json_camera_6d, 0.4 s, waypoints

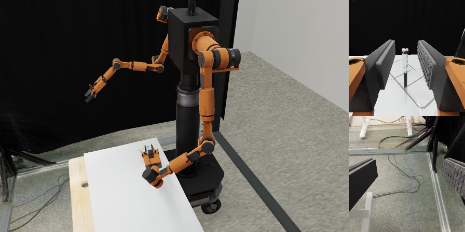R -619 -122 1932, -71 68 21, -29 -54 79, 73. L -149 183 1598, -22 -42 88, 97 -16 17, 29. Base. Camera 1218, 0 -83 -56
{"right": {"position": [-0.619, -0.122, 1.932], "rotation": [-0.644, -0.497, -0.582, -0.291, -0.544, 0.787], "gripper": 0.073}, "left": {"position": [-0.149, 0.183, 1.598], "rotation": [-0.074, -0.891, -0.448, 0.972, -0.165, 0.166], "gripper": 0.029}, "base": [0.000, 0.000, 0.000]}

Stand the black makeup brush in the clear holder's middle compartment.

{"right": {"position": [-0.619, -0.122, 1.932], "rotation": [-0.644, -0.496, -0.583, -0.292, -0.545, 0.786], "gripper": 0.073}, "left": {"position": [-0.147, 0.169, 1.581], "rotation": [-0.074, -0.891, -0.447, 0.972, -0.164, 0.167], "gripper": 0.029}, "base": [0.000, 0.000, 0.000]}
